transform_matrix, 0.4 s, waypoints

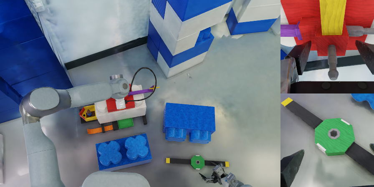R 249 -447 58, 51 50 -70, 70 -71 0, 100. L 592 76 304, 33 8 -94, -24 97 0, 69. Camera 52 -42 1570, 40 0 -92, 4 -100 2
right matrix: 0.503 0.701 0.506 0.249 0.491 -0.713 0.500 -0.447 0.711 -0.003 -0.703 0.058; gripper: 0.100
left matrix: -0.914 -0.237 0.329 0.592 -0.223 0.971 0.082 0.076 -0.339 0.001 -0.941 0.304; gripper: 0.069

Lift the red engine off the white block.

right matrix: 0.504 0.700 0.506 0.249 0.492 -0.714 0.499 -0.447 0.710 -0.003 -0.704 0.058; gripper: 0.101
left matrix: -0.913 -0.238 0.332 0.594 -0.221 0.971 0.089 0.074 -0.344 0.008 -0.939 0.300; gripper: 0.030
